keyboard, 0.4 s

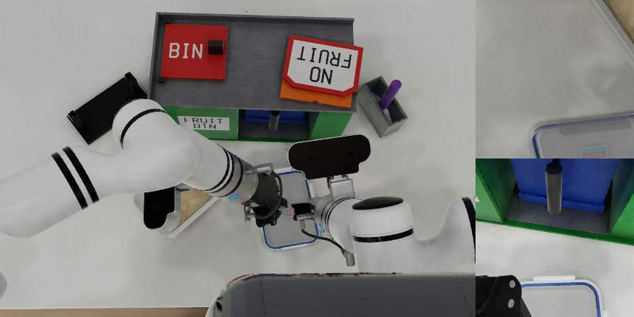R 121 770 186, -5 94 34, 99 -1 17, 5. L 64 744 179, 47 88 1, -3 0 100, 0. Camera 791, 0 95 32, 100 0 0

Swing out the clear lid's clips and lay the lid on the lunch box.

R> x5 L> f21 w1
